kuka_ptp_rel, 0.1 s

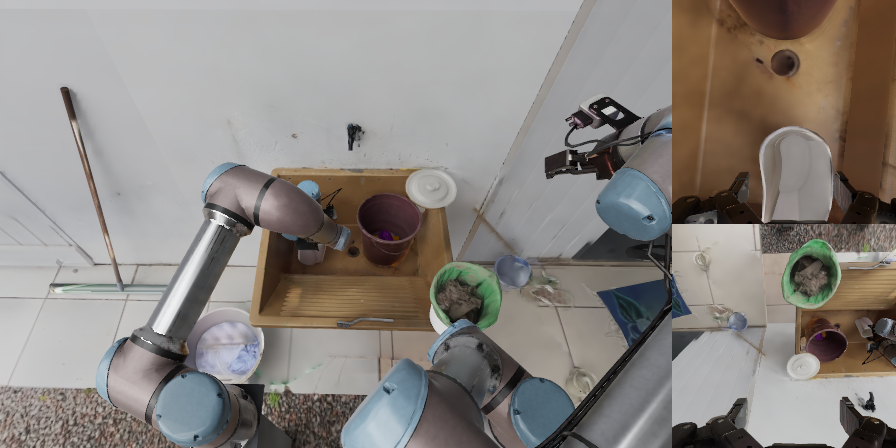R joints 44 -125 111 -95 -70 -40, 378 -373 1293, 47 1 -88, 2 100 3, 88. L joints 67 -14 78 -154 -91 -118, 682 158 533, 0 0 -100, -100 -9 0, 81. Camera -104 45 1856, 54 2 -84, 2 -100 -1

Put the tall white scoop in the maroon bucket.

L: PTP_REL {A1 0.03, A2 0.00, A3 0.00, A4 -0.03, A5 0.00, A6 0.07}
L: GRIP(40.5)
